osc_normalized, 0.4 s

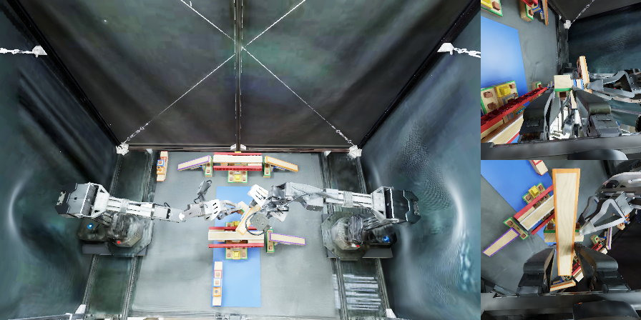R 44 -67 253, -1 43 -90, 54 76 36, 31. L 57 -1 214, 29 -86 -43, 1 -44 90, 31. Camera -248 -11 1233, 45 0 -89, 1 -100 1

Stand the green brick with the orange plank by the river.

[-0.024, 0.012, 0.030, -0.141, -0.188, -0.097, 1.00, 0.004, 0.004, 0.004, 0.000, 0.000, 0.000, 1.00]
